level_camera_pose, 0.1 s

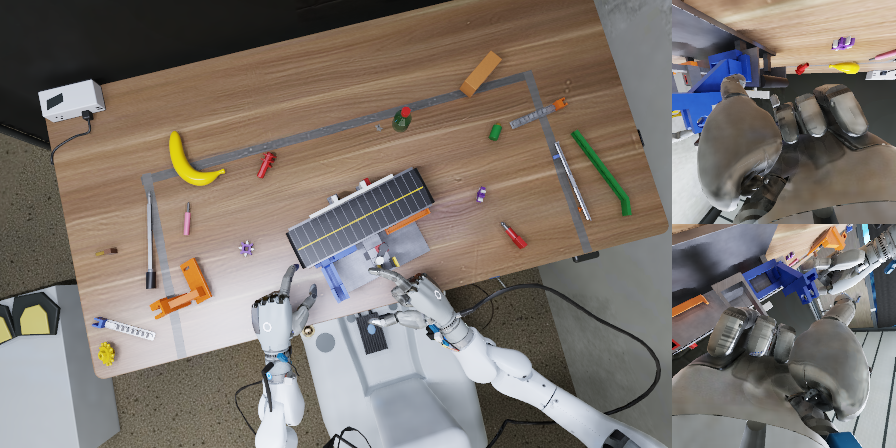R 84 989 -52, -94 34 6, 2 24 -97, 95, tips -76 -113 229, -77 -227 226, -28 -145 132, -7 -147 129, 13 -153 122. L -71 1042 -14, 28 68 68, -59 -44 68, 53, tips -72 137 219, -73 201 221, -33 152 123, -12 154 120, 8 159 113. Camera 1133, 0 99 11, 100 0 0
R521747237406534506502524403095t500500500i500500500m500500500r500500500l500500500 L482761247528568568441456568053t500500500i500500500m500500500r500500500l500500500

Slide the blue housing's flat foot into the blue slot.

L482762249514570570443448564055
